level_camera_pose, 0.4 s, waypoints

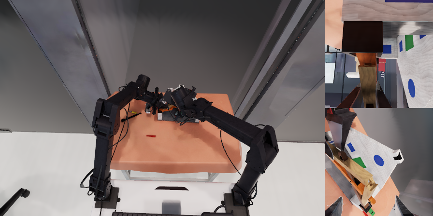R 101 761 560, 0 68 73, 50 -63 59, 59. L 31 852 600, 84 55 -6, 7 0 100, 16. Camera 991, 0 82 57, 100 0 0
R525690390500568573550437559059 L508713400584555494507500600016

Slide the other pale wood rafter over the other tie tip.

R525690390500568573550437559060 L508713400584555494507500600000
